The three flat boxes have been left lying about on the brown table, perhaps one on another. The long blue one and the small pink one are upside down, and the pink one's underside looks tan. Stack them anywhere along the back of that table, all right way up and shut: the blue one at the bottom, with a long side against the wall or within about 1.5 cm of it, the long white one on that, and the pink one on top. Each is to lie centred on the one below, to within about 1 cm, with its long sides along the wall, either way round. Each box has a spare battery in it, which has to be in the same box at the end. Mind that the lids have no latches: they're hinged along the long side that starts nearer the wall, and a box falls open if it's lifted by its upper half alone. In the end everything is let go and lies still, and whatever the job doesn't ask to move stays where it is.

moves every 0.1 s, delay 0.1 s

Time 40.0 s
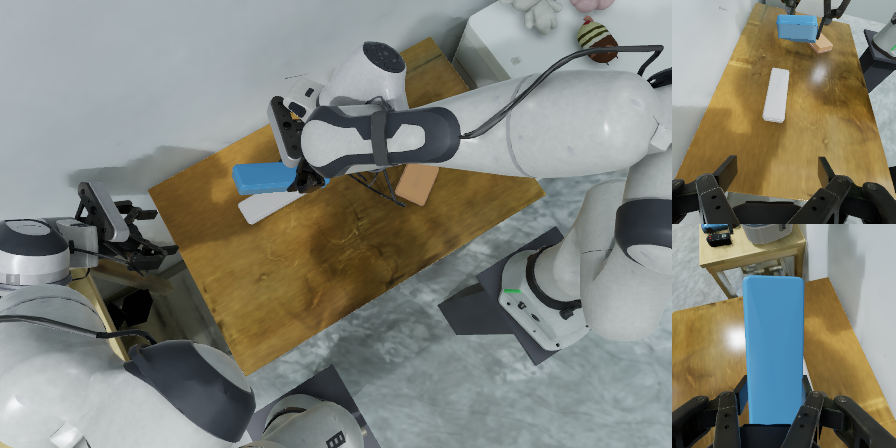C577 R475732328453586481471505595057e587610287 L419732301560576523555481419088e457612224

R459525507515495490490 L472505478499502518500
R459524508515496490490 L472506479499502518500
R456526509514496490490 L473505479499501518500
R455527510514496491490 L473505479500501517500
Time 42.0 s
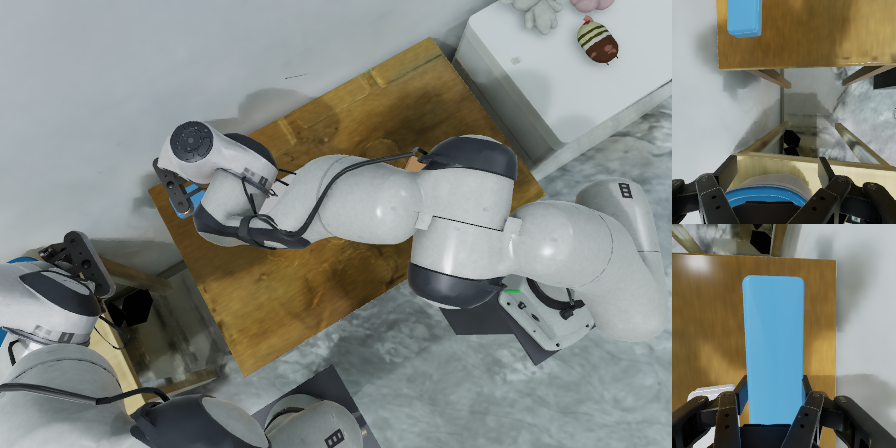C577 R432766335488598513453483586057e539649284 L380739279497598517549517415088e463608212

R487500507505499498490 L496500493501499505500
R487500507505499498490 L496500493501498504500
R487499507505498498490 L496500493501498504500
R488498507504499499490 L497499493500499503500
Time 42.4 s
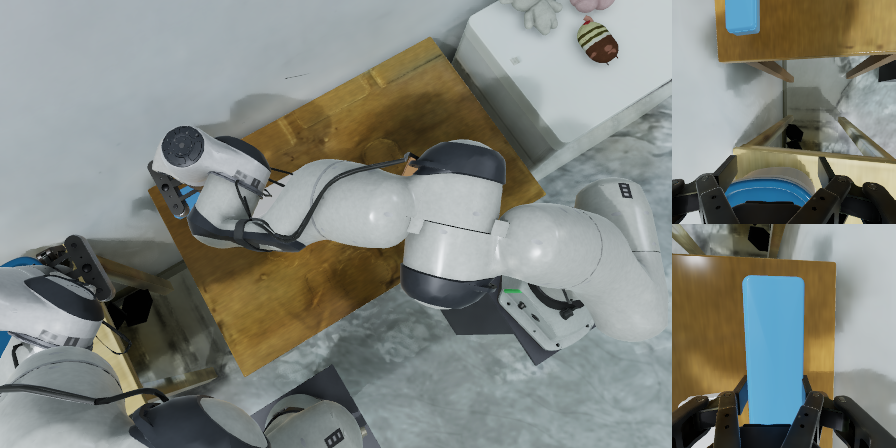C577 R430768335489598515452482586057e537653284 L377739278492598518548519415088e463608212

R490496507504499499490 L499499495
R493495507503499500490 L500499496
R495493506503499500490 L501499497
R496492505503499500490 L501499497
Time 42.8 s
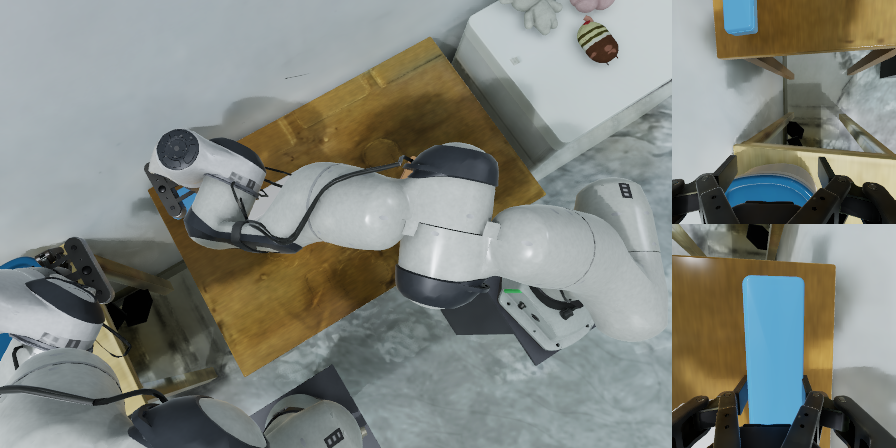C577 R428769336490598516452481585057e536655284 L376739277491598517548519414088e463608211

R496492505503499500490 L501499497
R496492505503499500490 L502499497
R497493504 L502498498
R498495502 L502498500
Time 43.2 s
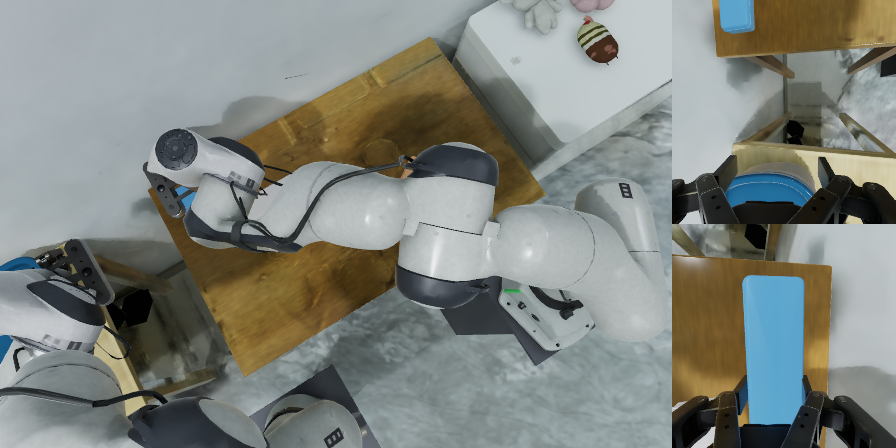C577 R428768337489598517451480585057e536655284 L376740276490598517548520414088e463607211

R500498500 L502499501
hold
hold
hold
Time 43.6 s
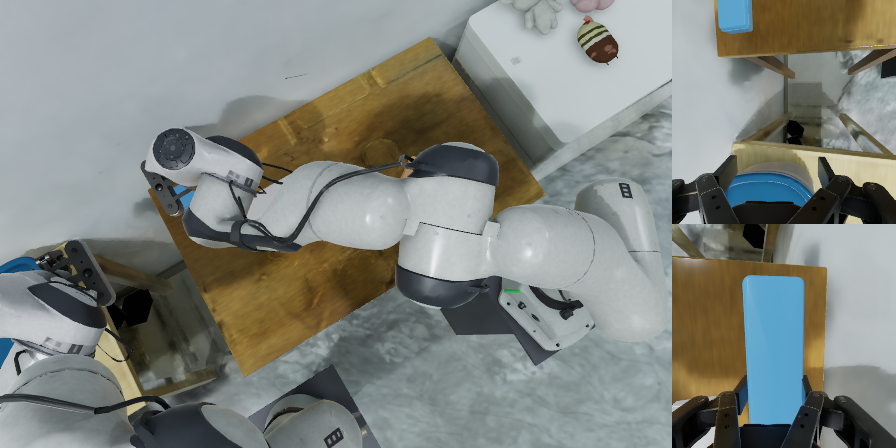C577 R427767337489598518451479585057e536655284 L377739276490598518549520415088e464607210

hold
hold
hold
hold
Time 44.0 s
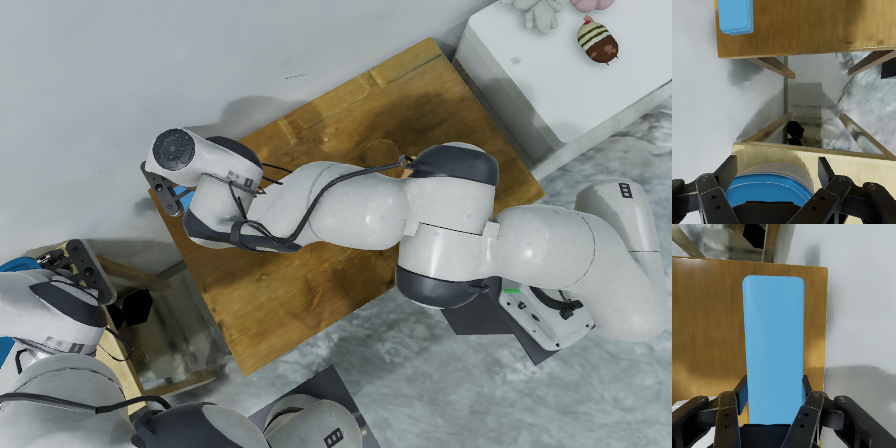C577 R427767337490598518451479584057e536656284 L377739276490598518549520415088e464607210

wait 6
R498507502
R495515504
R494518504
R492519504
R491516504
R490513504
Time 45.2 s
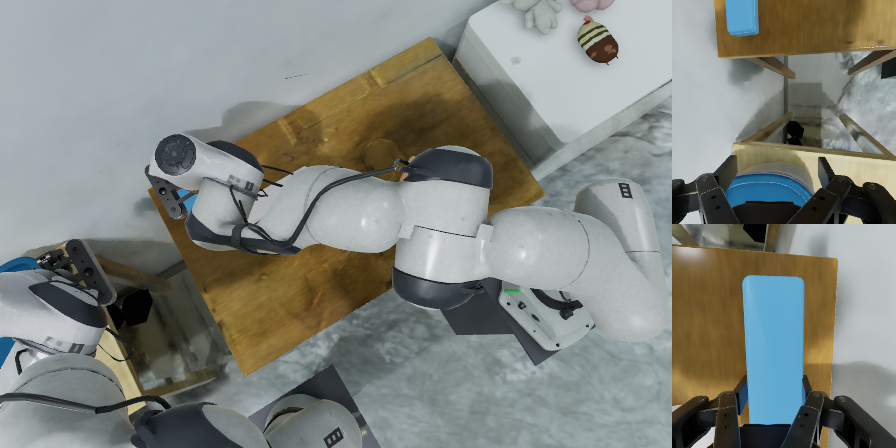C577 R428772337492598519450480584057e535658284 L377739276490598518549520415088e464607210

R490508504
R490503504
R491501503
R491501503
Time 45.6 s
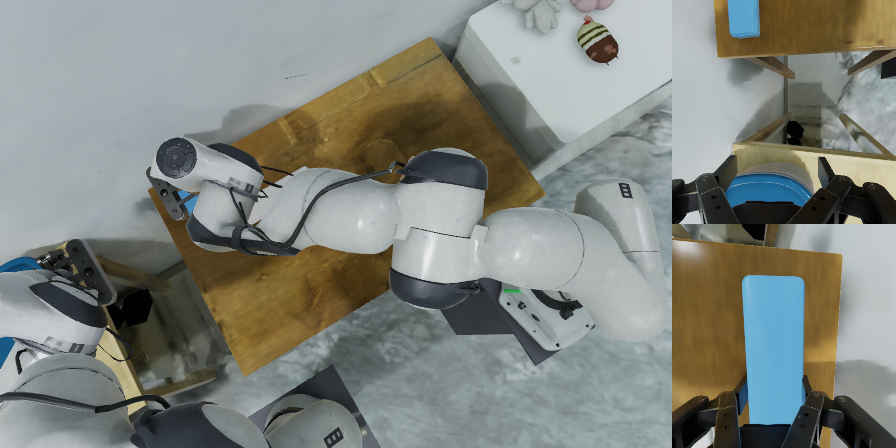C577 R428774338492598519450479584057e534660284 L377739276490598518549520415088e464607210

R491501502498500502530
R491501502498500502530
R492502502498500502530
R495502501499500501524
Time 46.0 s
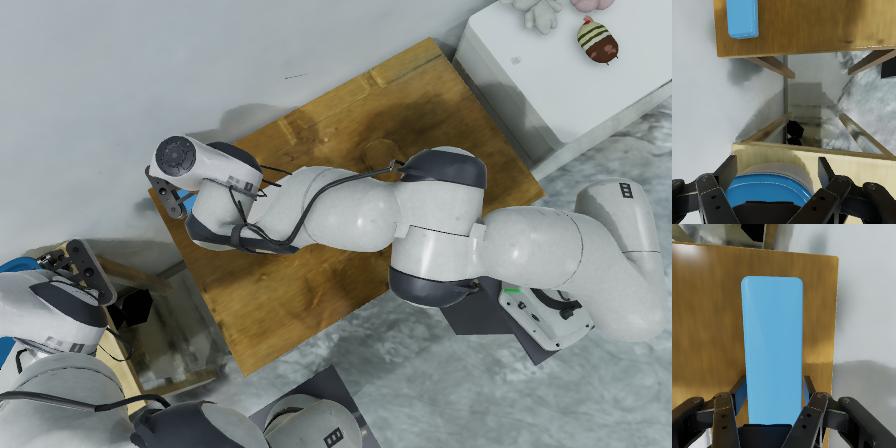C577 R427774338491598519451479585070e534661285 L377739276490598518549520415088e464607210

R497502499499500501510
R499501498
R500501497
hold
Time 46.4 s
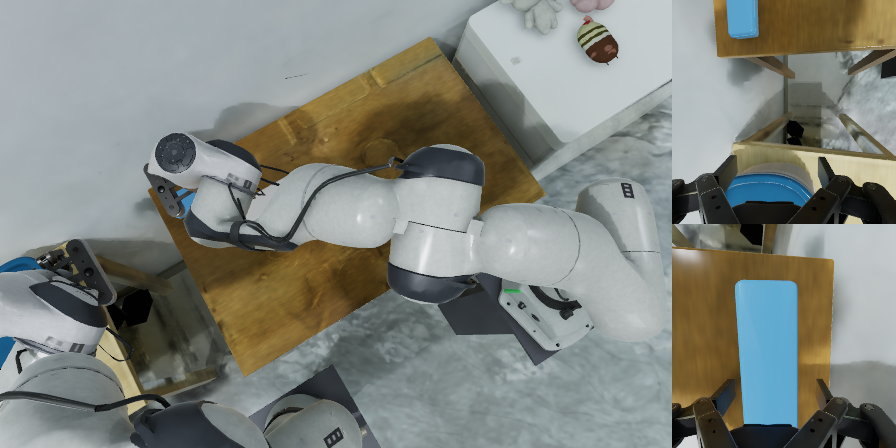C577 R426774339490598518451479585087e534662286 L377739276490598518549520415088e464607210

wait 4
R503485497
R505470495
R506466494
R519462492499499498500
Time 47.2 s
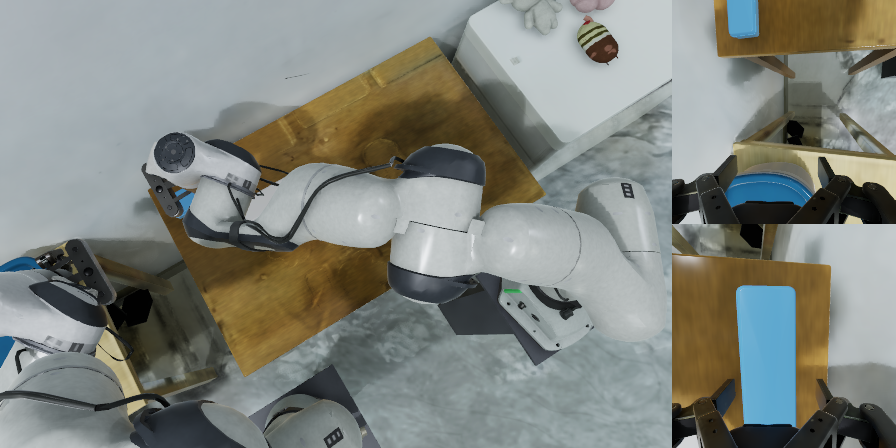C577 R424772338488598518451479585087e534660286 L377739276490598518549520415088e464607211

R536462491499497496500
R544467492499496494500
R555477493498494493500
R562485495498493493500
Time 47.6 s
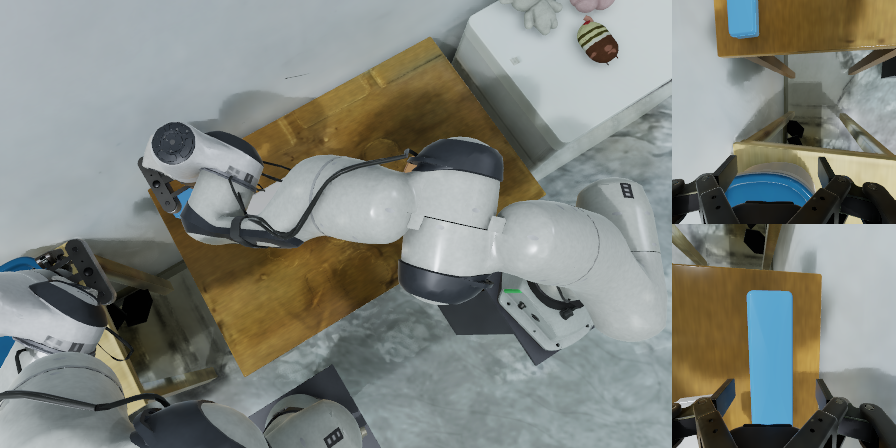C577 R427763337488598516450480584087e538652285 L377739276490598518549520415088e464607211

R567493496497492493500
R554496496498493495500
R553496494498493496500 L509502506
R554496494498492496500 L519504511
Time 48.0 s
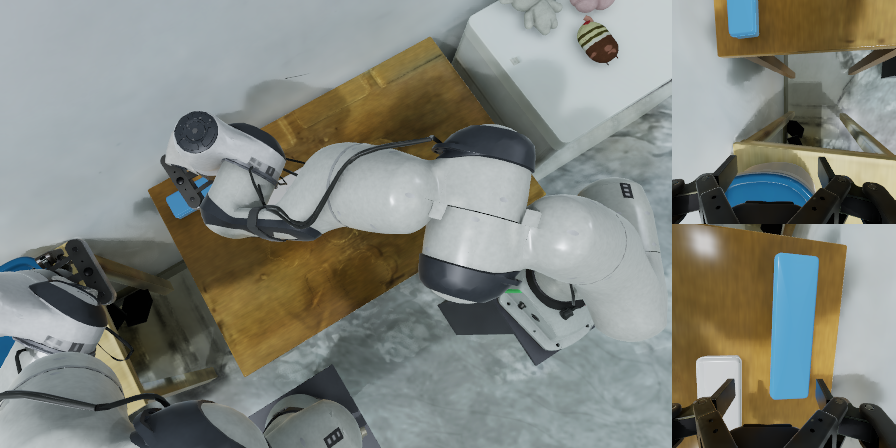C577 R441761337492599513445485582087e543642285 L377739276490598518548520415088e464607211

R559496494497492495500 L527506516
R549494494497493496500 L524506512
R550493495497493497500 L530507514
R552493495497492497500 L535508516
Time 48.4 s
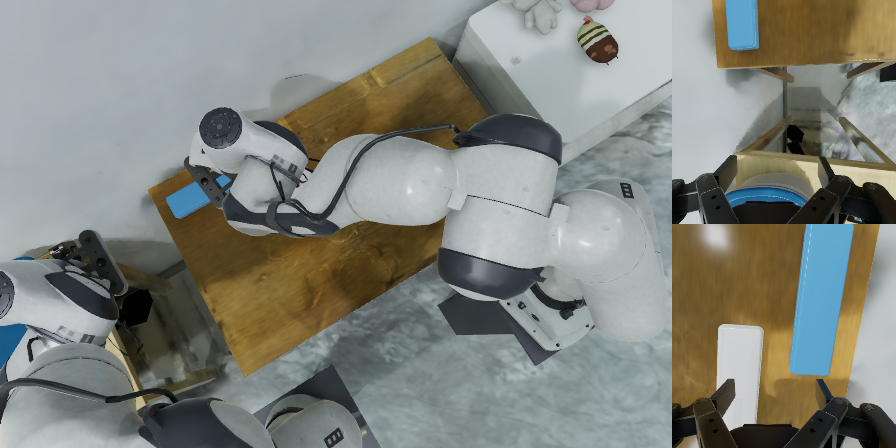C577 R453762337495599511440488579087e548636285 L382741281491598517548519414088e464607212

R558494495497491496500 L542508520
R548494495497493497500 L535505515
R549493494497493497500 L536504516
R552493494497492497500 L537504516
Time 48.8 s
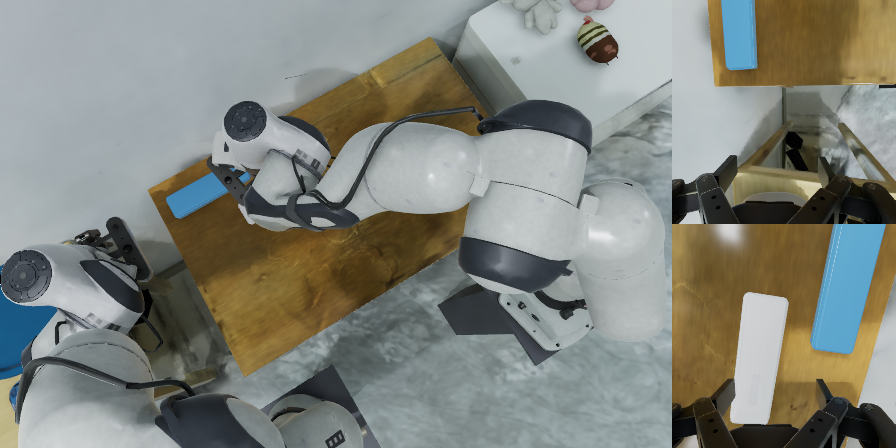C577 R465762337497600508435492576087e553630286 L392744287491598516548519414088e465607213

R557494495496491496500 L542505518
R547494495497493497500 L535503513
R549494495497493497500 L536503514
R551494495497493497500 L537503515
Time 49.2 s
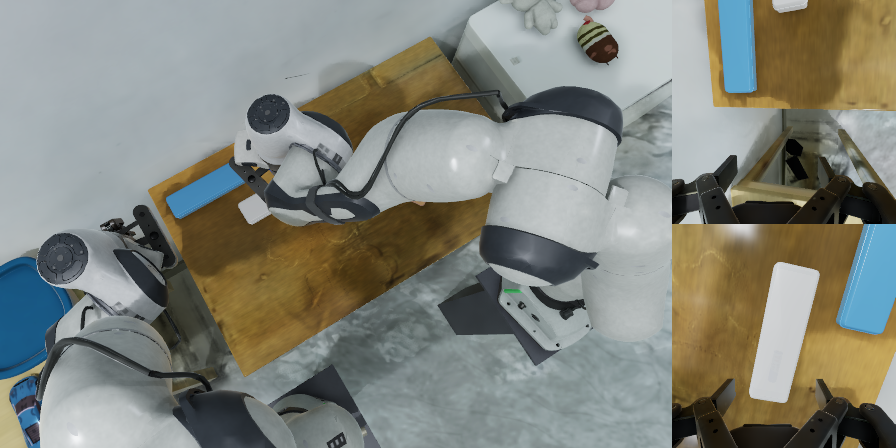C577 R476762337500600505431497572087e558625288 L401747292491598516548519414088e467607214

R557495494496492497500 L542504518
R546494494497493498500 L534503513
R548493494497493498500 L536504514
R550493494497492498500 L536505514
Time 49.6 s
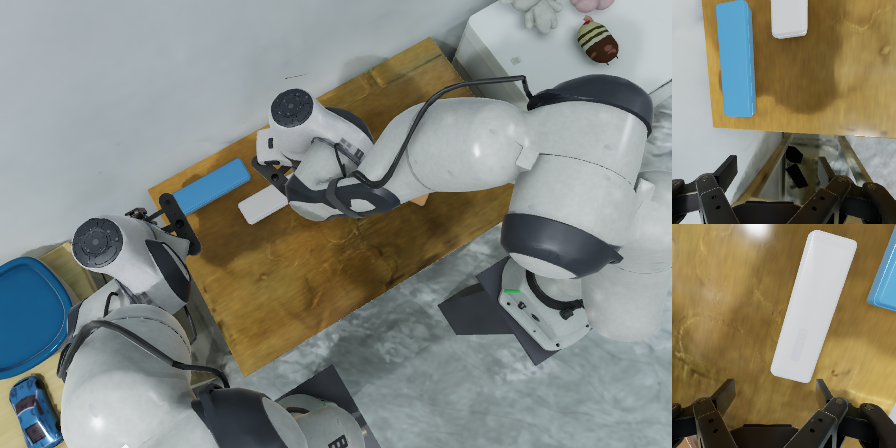C577 R488763338503600502427501568087e564621289 L411748298491598516548519414088e468607215

R556494494496491497500 L540507517
R546494494497493498500 L532506513
R548494494497493498500 L533508515
R550494493497492498500 L534509516
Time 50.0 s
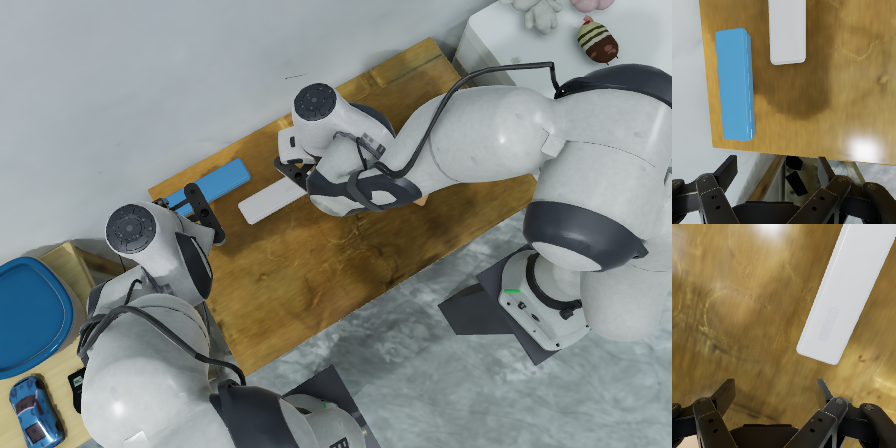C577 R499763338506600500423505564087e569618290 L421750303491598517548519414088e470607217

R556495493497491497500 L539511519
R546494493497493498500 L532509515
R547493494497493498500 L533509516
R550493495497492498500 L533509518
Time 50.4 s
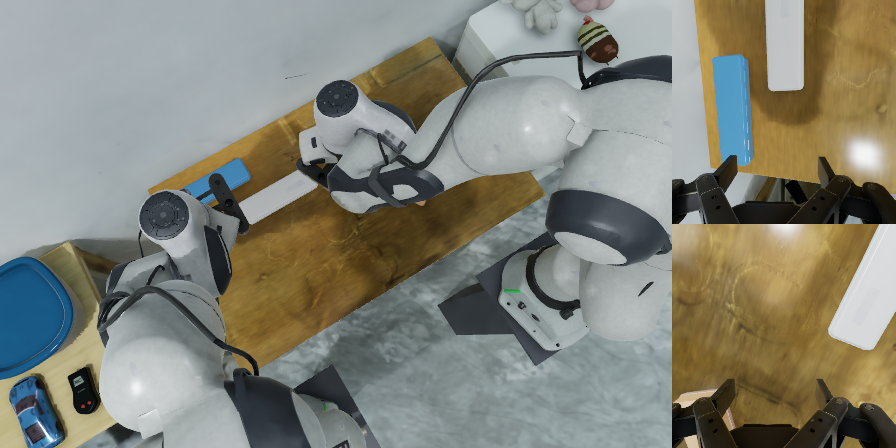C577 R511763337509600497420509559087e575615291 L432752308490598517548519414088e470608220

R556494495497492497500 L537509522
R547494494497493498500 L529507519
R548494494497493498500 L531508521
R550494493496493498500 L532509522
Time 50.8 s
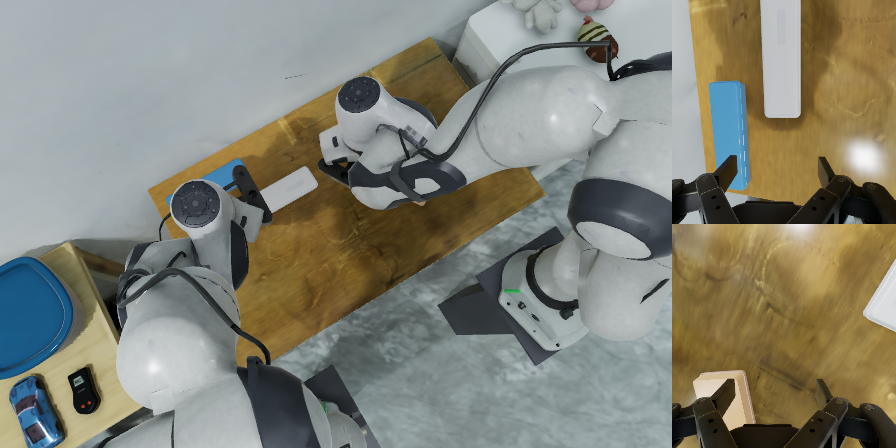C577 R523763338512599496417513554087e580613292 L441755313490598517548519414088e471609223

R556494494496492497500 L536510524
R546494493497493498500 L529508520
R542493492497494498500 L531508521
R537493491497494499500 L530508521
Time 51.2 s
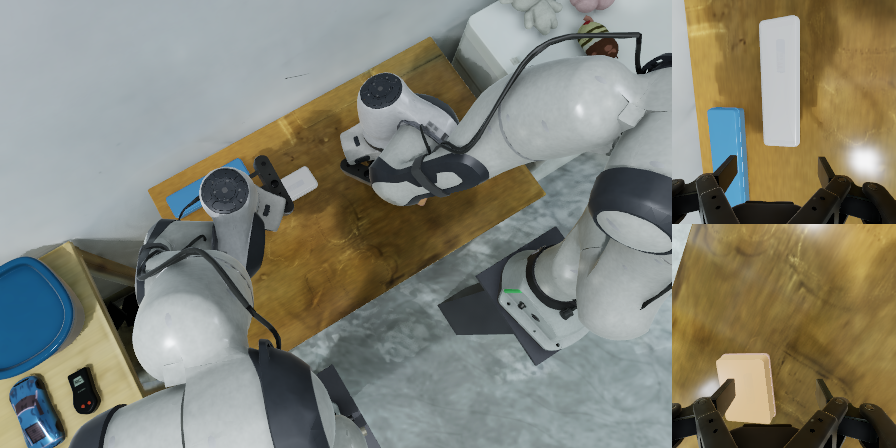C577 R533764338515599494415516549087e585611292 L450757318490598517548519414088e471610227

R536494491497494499500 L530508520
R534494492497495499500 L529508519
R527494492497496499500 L520506513
R520494491498497500500 L516505511
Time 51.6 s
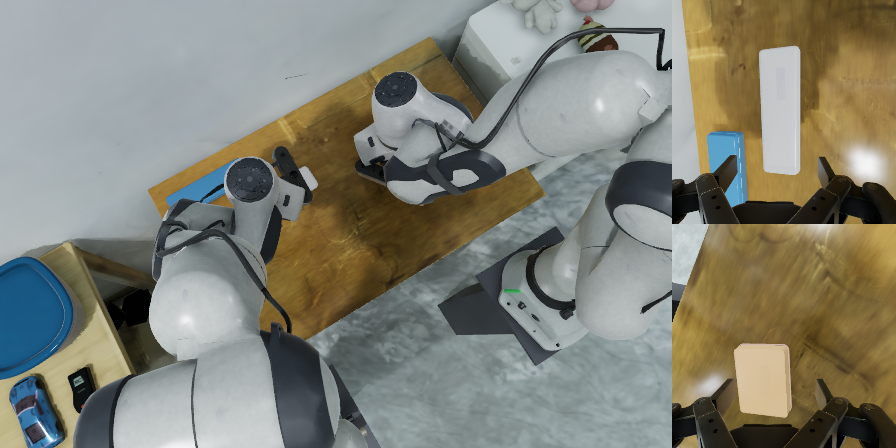C577 R541764338517598493413518546087e589610292 L460759324490598517548520414088e472612232

R515494491498497500500 L513504509
R513494491 L512503508
R512495492 L512502507
R512495492 L511502506
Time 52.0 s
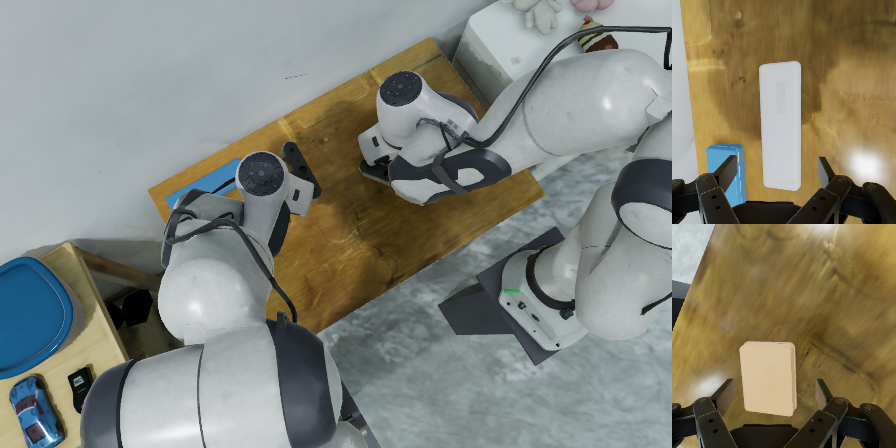C577 R543763338517598493412518545087e591609292 L464760326491598518548520415088e473613235

R511495493 L511502505
R508495495 L510502505
R504496497 L510502505
R501498499 L508501504
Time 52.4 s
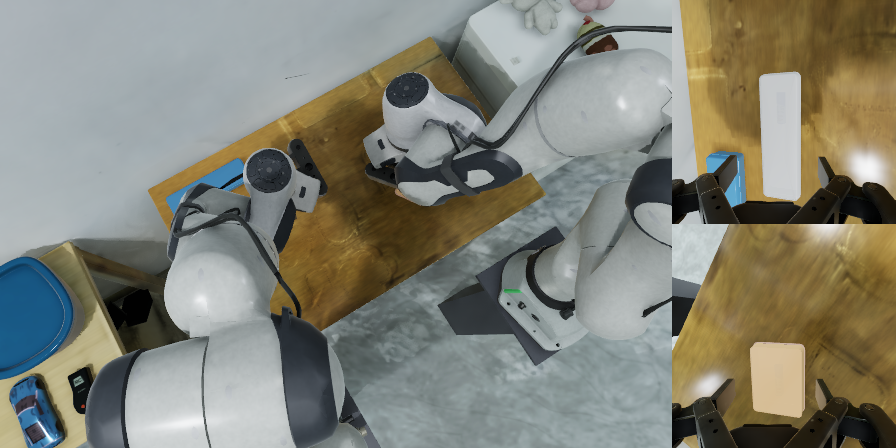C577 R546762336517598492412519543087e593609291 L466761328491598518548520415088e473614236

L505501502
R499502501 L503500500
R499502502
R499502502
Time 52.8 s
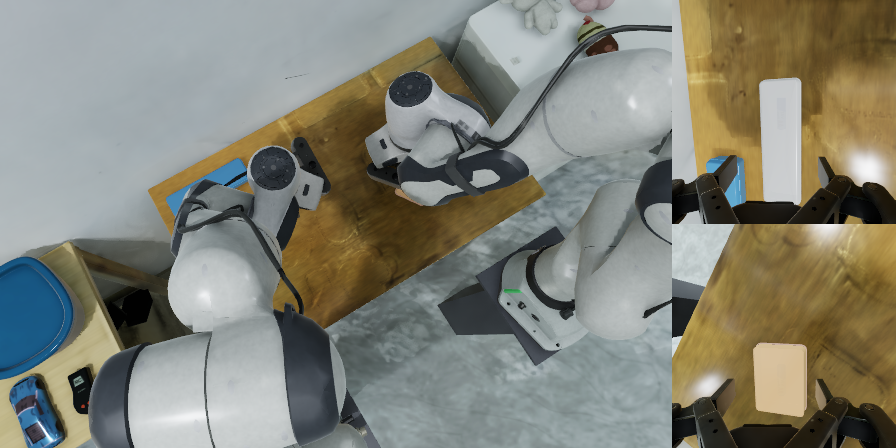C577 R546761336516598492411518543087e595608291 L468761329491598518548520415088e474614237

R499502502
R499502502
R499502502
R499502502
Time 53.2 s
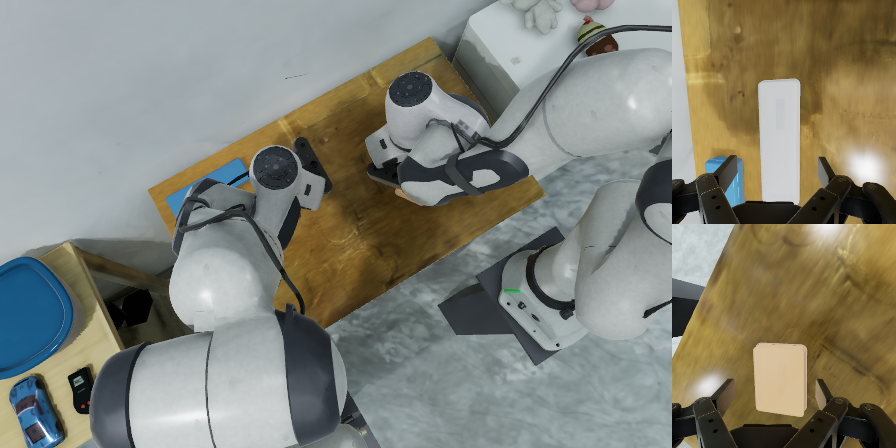C577 R546761336516598492411518543087e595608291 L468761329491598518548520415088e474614237

R499502502 L498499499
R499502502 L497499499
R499502502 L498499499
R498502502
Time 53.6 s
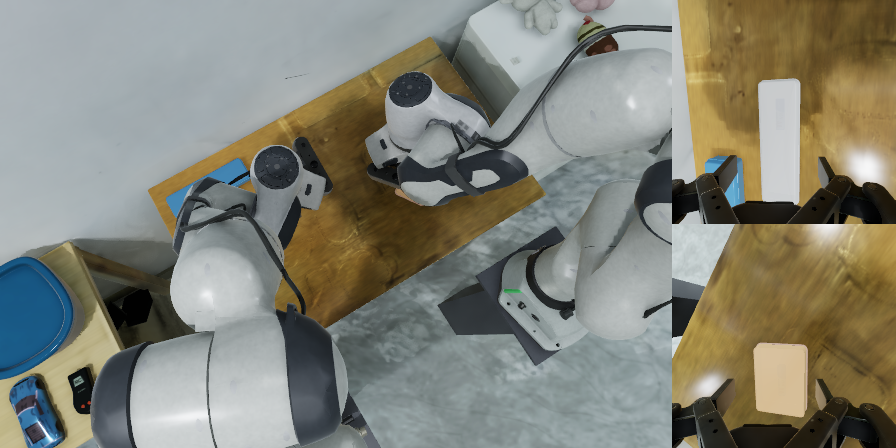C577 R546762335517598492411519543087e595608291 L468761329490598517549520415088e474614237

R498501502
R498501501
hold
hold
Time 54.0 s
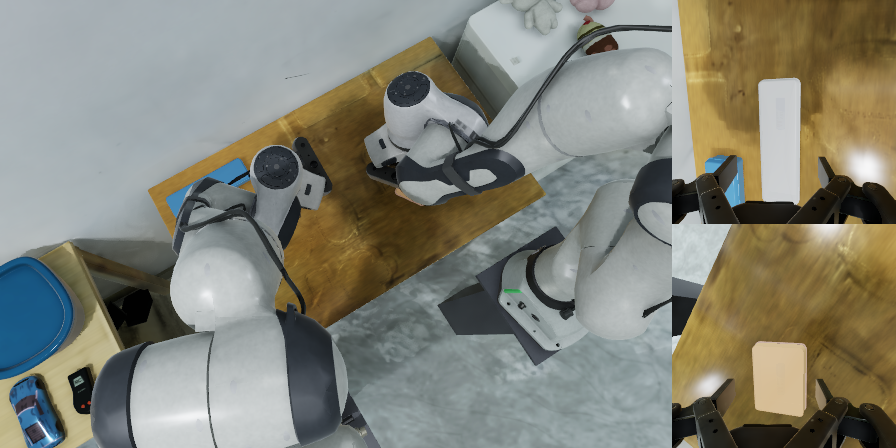C577 R546762336517598492412519543087e594608291 L468761329490598517549520415088e474614237

hold
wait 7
R501510499 L499510501
R502519498 L498520503
R503524498 L498526504
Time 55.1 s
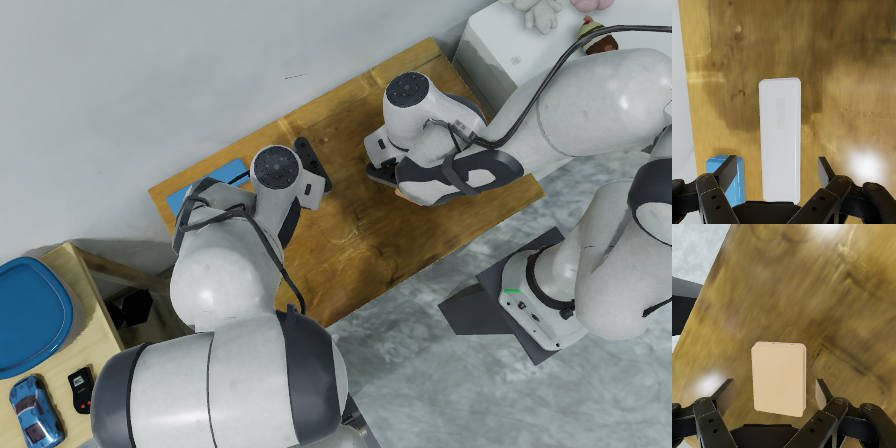C577 R546763336517598492411519542087e593609292 L468761329489598518548520415088e474614238

R504527496 L500530506
R505525496 L501530507
R504522497 L501528510
R504517497 L500524511
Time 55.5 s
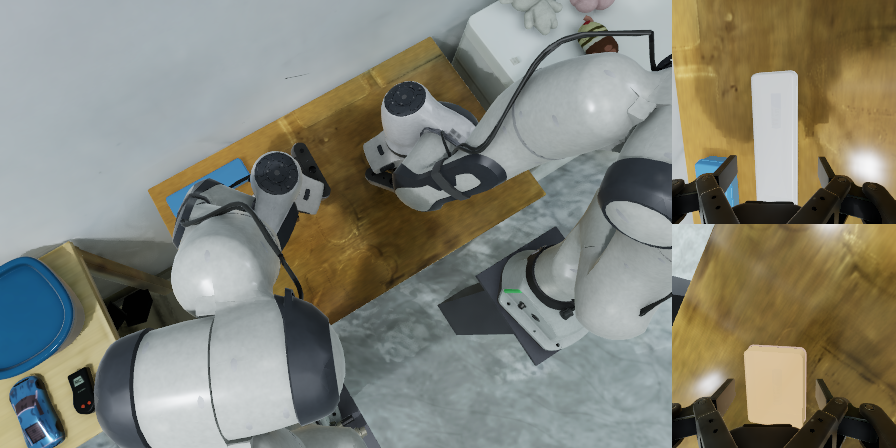C577 R546768336518598493412519543087e588610293 L467766328489598517548520415088e473616241

R503514498 L500521511
R503509498 L501517510
R503509498 L501516510
R503509498 L501516510
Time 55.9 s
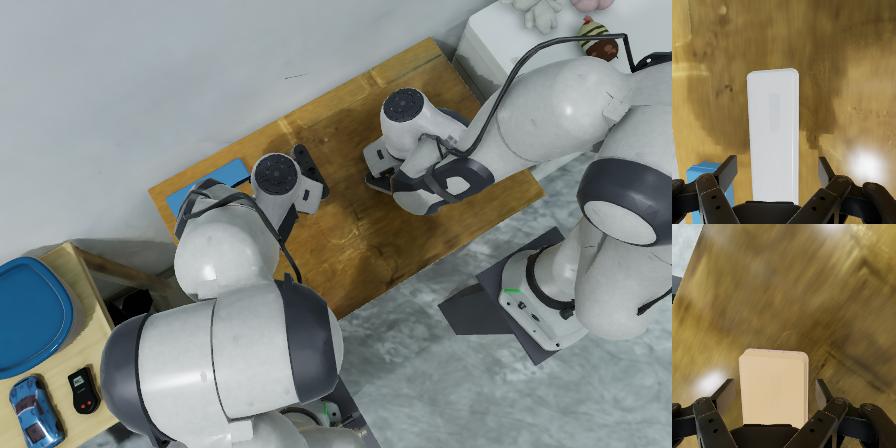C577 R547773335519598493412520543087e583612294 L466771329489598517548520415088e473618245

R503510498 L501517509
R504508499 L501515509
R504506499 L501513508
R503504499 L502511508
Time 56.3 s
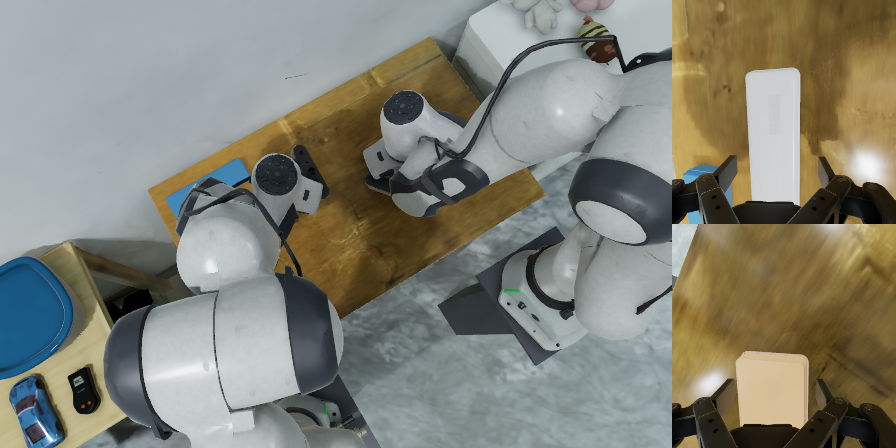C577 R547774335518598493412520543087e581613295 L466772329489598517548520415088e473619247

R502503499 L502510507
R502502499 L502509507
R503502499 L501509506
R503502499 L501507504
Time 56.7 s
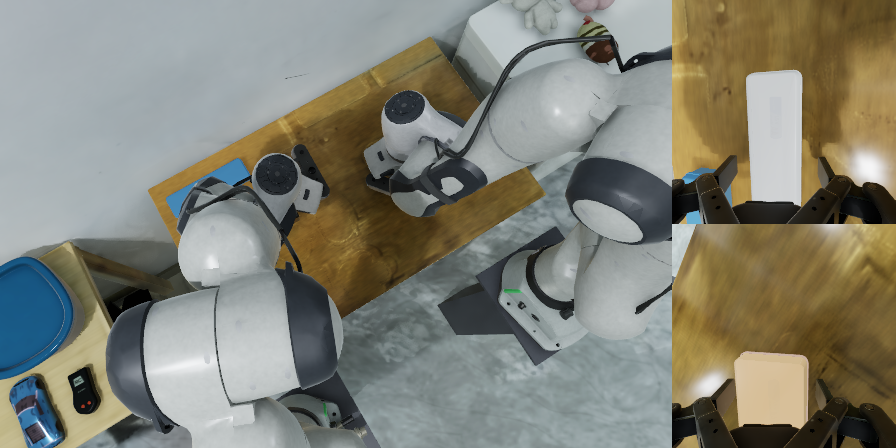C577 R547775335518598492412519543087e581613295 L467774330490598517548520415088e473620248

R502501499 L500504503
hold
hold
L500497499
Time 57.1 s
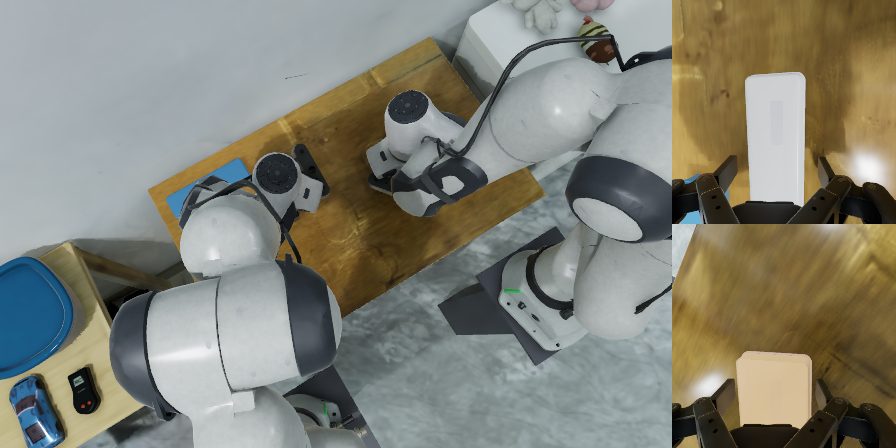C577 R548775335517598492412519543087e581613295 L467776331490598517548520415088e473622250

L500497498
L500497498
L500497498
L500497498
L500497498
L500497498
L500497498
L500498498
L500499497
L500500496
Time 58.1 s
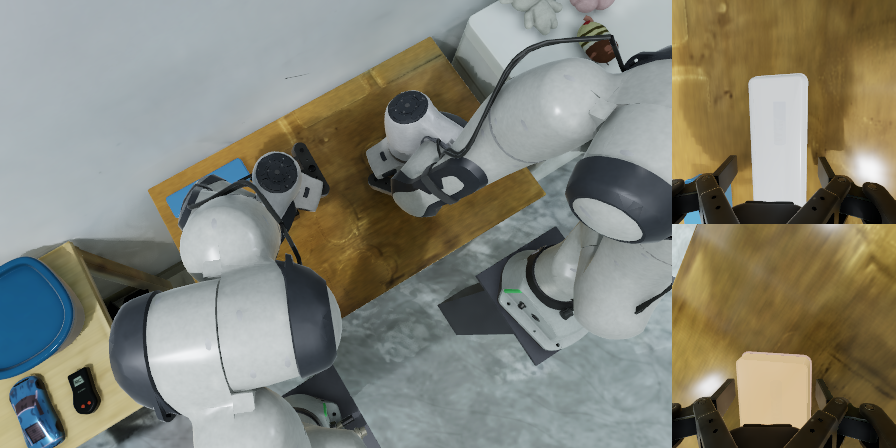C577 R547775335517598492412519543087e581613295 L467775332490598518548521415088e473622250

L500500496
L500500497
hold
hold
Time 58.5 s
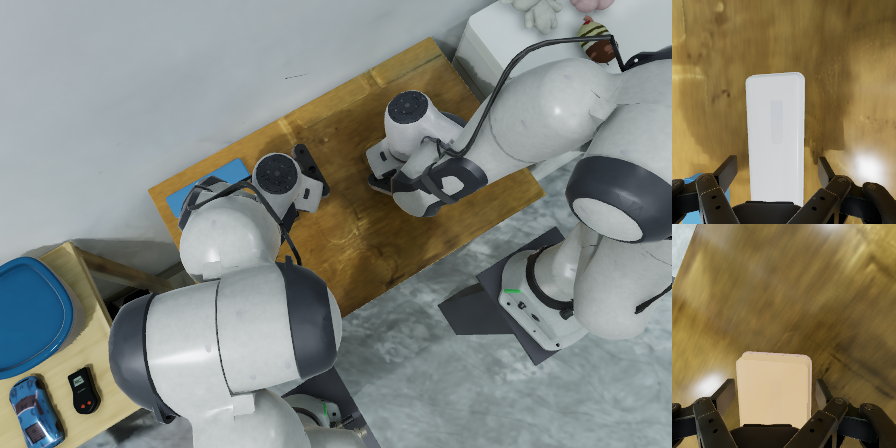C577 R547775335517598492412519543087e581613295 L467775331490598518548520415088e473622250

hold
hold
R500499500500499500460 L500500500500499501460
R500499500500499500460 L500500500500499501460
R500499500500499500460 L500500501500499500460
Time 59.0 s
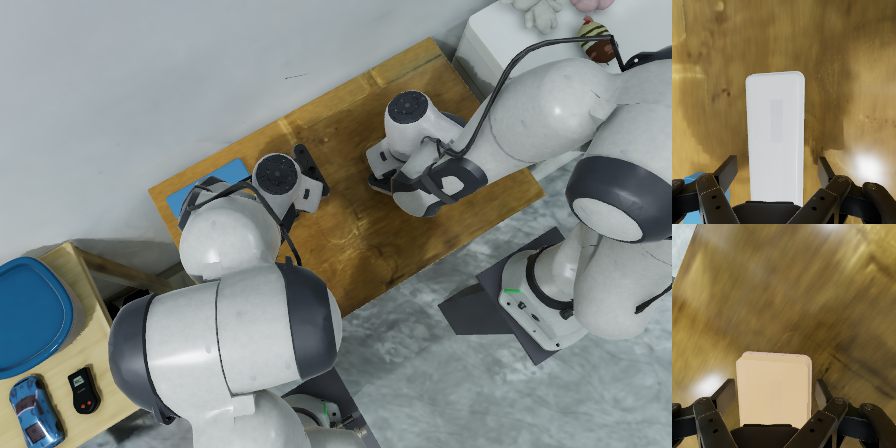C577 R547775335517598492412519543081e581613295 L467775331490598518549520415080e473621250

R500499500500499500460 L501500501500500500460
R500499500500499500460 L500500501500500500460
R500499500500500500460 L500501500500500500460
L500501500500500500460
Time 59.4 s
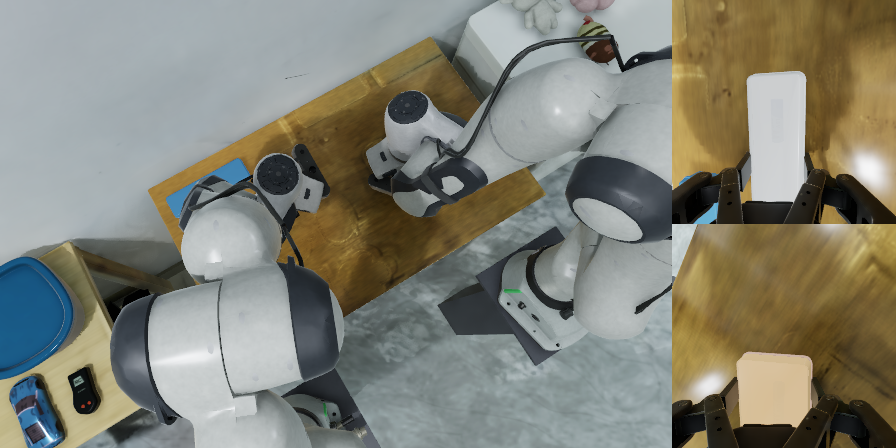C577 R547775335517598492411519542076e581613295 L467775331489598518549521415058e474621249

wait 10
R499483500 L499485501
R497466500498501500490 L497470501
R492458499494504502490 L484464501
R485455498490507505490 L471461500
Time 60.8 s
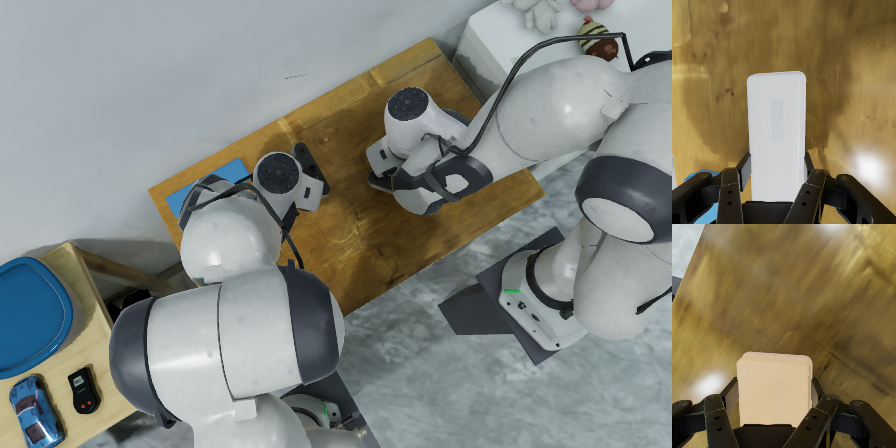C577 R547772335517598491411519542076e584612294 L466772332489598518549521415058e473620248

R483461499488508506490 L464467497
R482472499486508506490 L457477495
R482481501486508506490 L456486494
R482487502486508505490 L458492496
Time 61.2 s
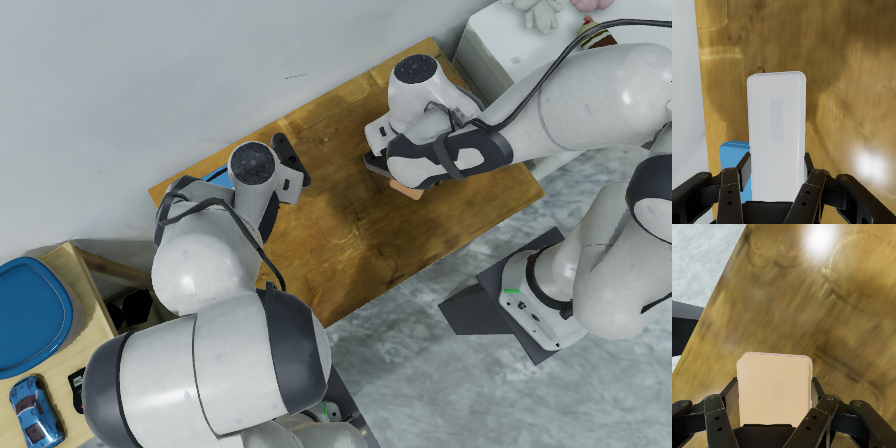C577 R542760334509597478414518547076e594609292 L455763333488597519550522416058e470617241

R481490503486508505490 L458494498
R480491503485508505490 L458493501
R480493505485508505490 L458493504
R479494506485508504490 L457493506
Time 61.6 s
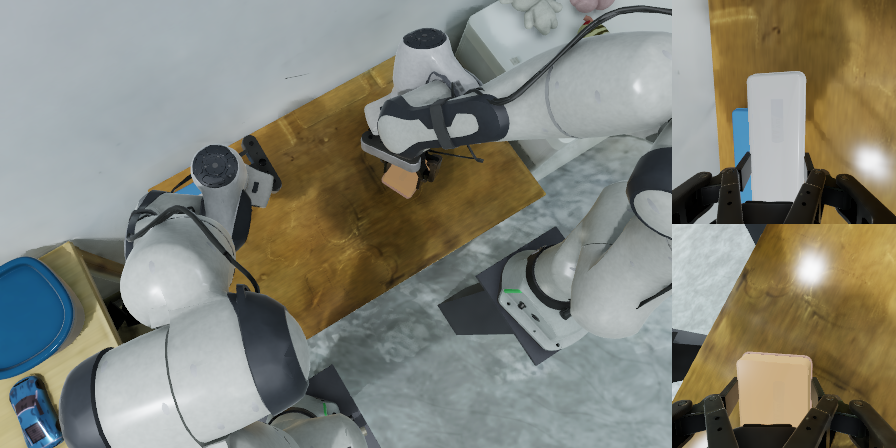C577 R537754333499593464417519552076e594609293 L441762331488598518550522416058e465616240

R479495507485508504490 L456494507
R479496507486508504490 L457495508
R475495507484509505490 L457497509
R472492506481510506490 L457499510500502497490
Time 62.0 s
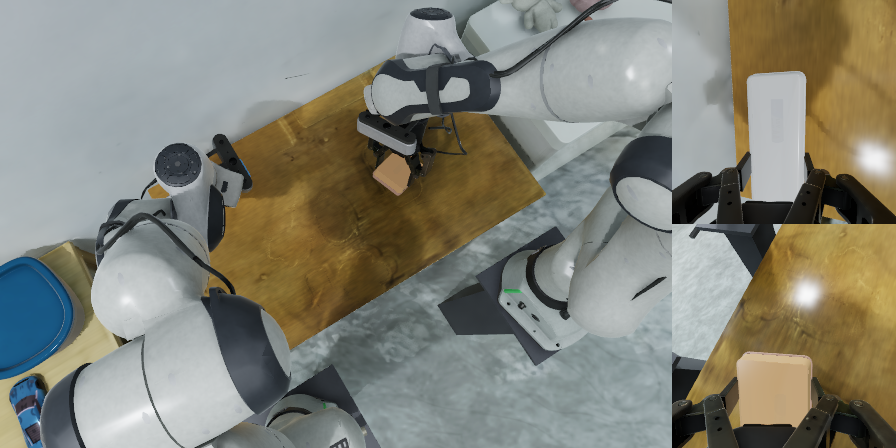C577 R531749333489587452421521557076e592610296 L427759331487598518550522416058e461616238

R470490506479511507490 L471502510500502497490
R469490508479512508490 L484503510500502497490
R469491509479512508490 L496504510500501497490
R468492508479512508490 L502504510500502497490
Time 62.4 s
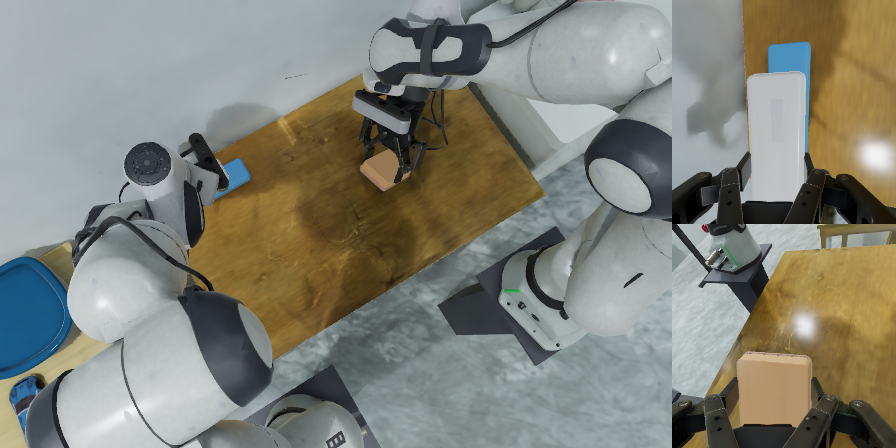C577 R523742332475574438426526562076e588612300 L417759331487598518549522416058e458617238

R468491507478512508490 L503503509500501497490
R467492507478512508490 L502502508
R467492507478512508490 L499502507
R467492506479512508490 L498502504
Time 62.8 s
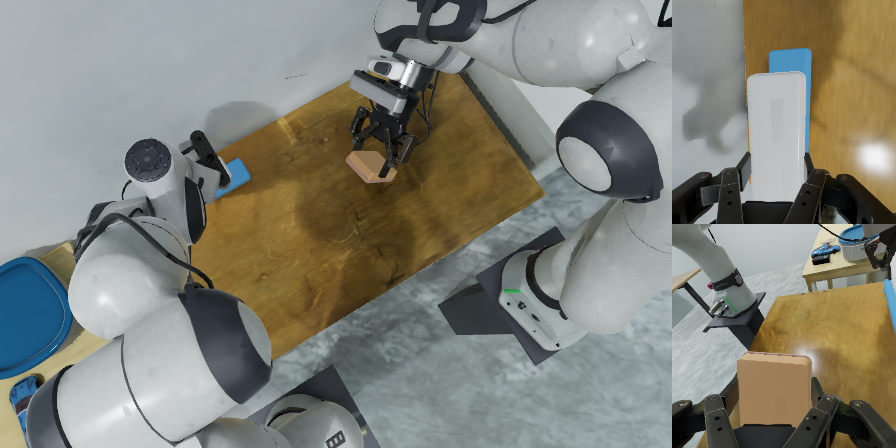C577 R514736332459556428431533565076e584615306 L419759332489598518549521416058e457618239

R467492506479512508490 L497502502
R467491506478512508490
R468491506478512508490
R468491506477512508490
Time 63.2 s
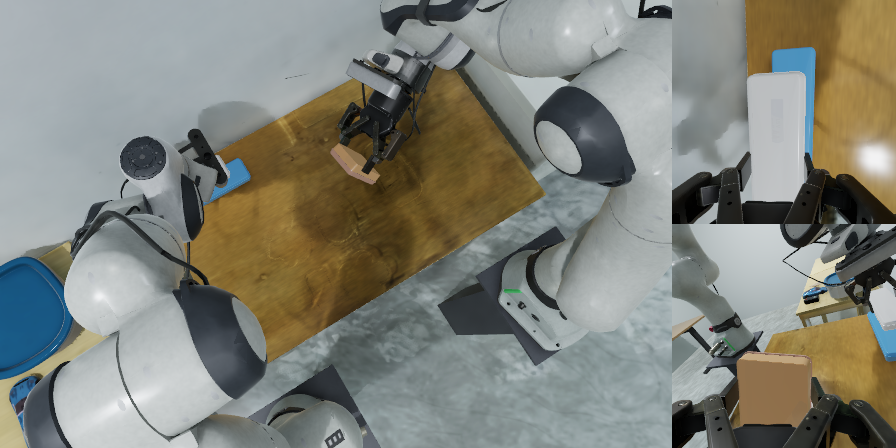C577 R506729333444535425435539566076e580619311 L418760333490598518549521415058e456619240

R468491507477513507490 L502498499
R469491507477512506490 L501498499
R476497506483509504490 L501498499
R479498506485508503490 L500498499
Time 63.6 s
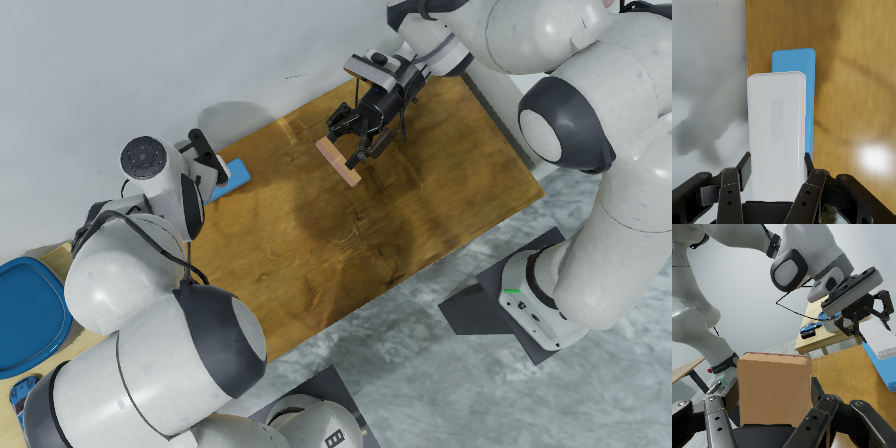C577 R497723333433514427439545565076e578623316 L418760334490598518549521415058e456619240

R480499506486507503490 L500498499
R481498506486507503490 L500498499
R483500505487506502490 L500498499
R488505505490505501490 L500498499
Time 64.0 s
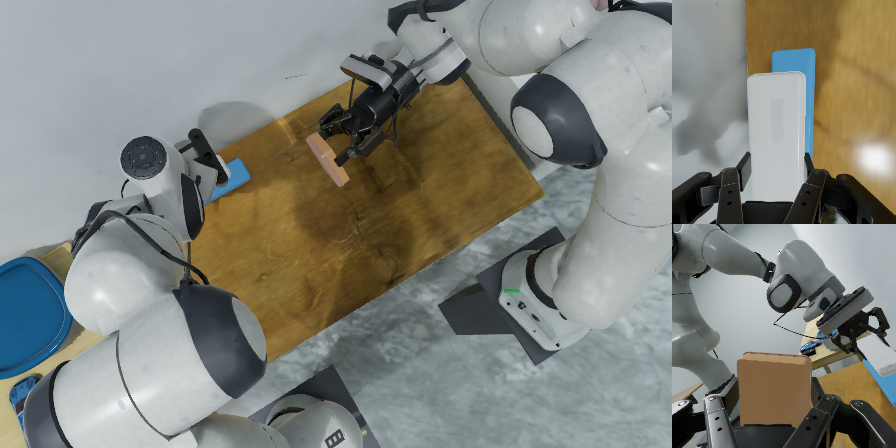C577 R492719333428502431441549564076e577625318 L418760334490598518549521415058e456619240

R490506505490504500490 L500498499
R490505505490504500490 L500498499
R489504505490505501490 L500498499
R489504504490505501490 L500499498
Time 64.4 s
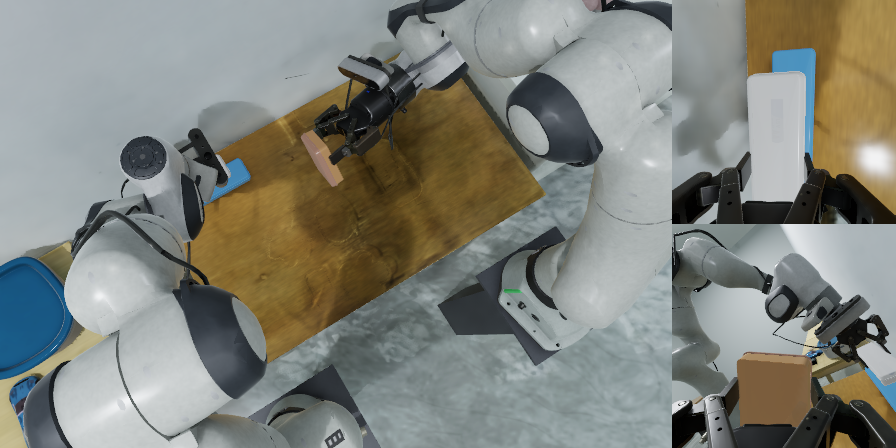C577 R490718334426496433441551563076e576626319 L418760334490598518549521415058e456619240

R490505503490505501490 L501499498
R493508503492504500490 L501500498
R496509503493503499490 L501500498
R497510503494502498490 L501501498
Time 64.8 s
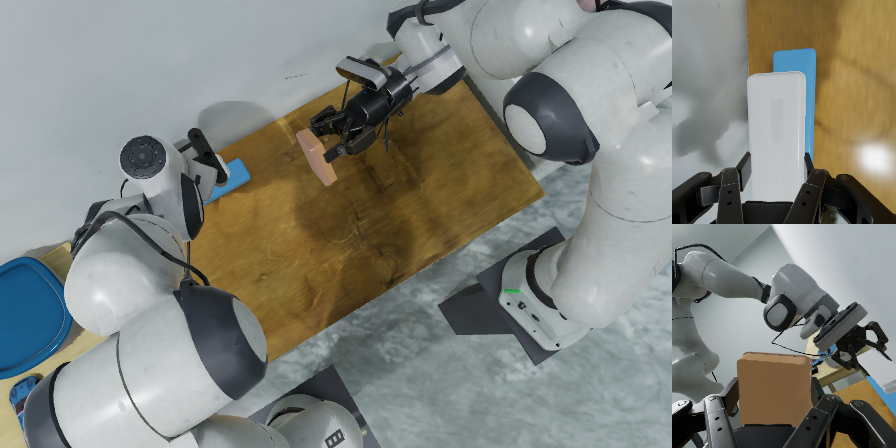C577 R488716334424491436442553562076e576627320 L418759334490598518549521415058e456619240

R498510503495502498490 L501501498
R497510503495502498490
R497510503495502498490
R498509502496502499490
